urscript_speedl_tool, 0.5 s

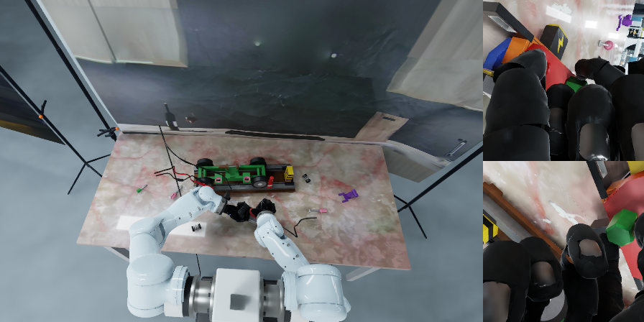R 99 1216 473, 1 100 0, -8 0 -100, 15, tips -26 -127 201, -1 -152 184, -6 -127 125, 12 -123 117, 18 -112 91. L 28 1235 492, 42 85 32, 82 -21 -54, 0, tips 14 143 198, 14 135 183, 4 121 123, 13 120 110, 29 119 94. Camera 1274, 0 84 54, 100 0 0

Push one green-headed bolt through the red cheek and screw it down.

speedl(in_tool([0.004, -0.007, 0.002, 0.00, 0.00, 1.43]), a=5) # right
rq_move(255) # right
set_thumb([0.002, -0.003, 0.000]) # right
set_index([0.005, 0.008, -0.007]) # right
set_middle([0.000, 0.000, 0.000]) # right
set_ring([0.000, 0.000, 0.000]) # right
set_little([0.000, 0.000, 0.000]) # right
speedl(in_tool([-0.001, 0.000, 0.000, 0.00, 0.00, 0.00]), a=5) # left
rq_move(255) # left
set_thumb([0.000, 0.000, 0.000]) # left
set_index([0.000, 0.000, 0.000]) # left
set_middle([0.000, 0.000, 0.000]) # left
set_ring([0.000, 0.000, 0.000]) # left
set_little([0.000, 0.000, 0.000]) # left
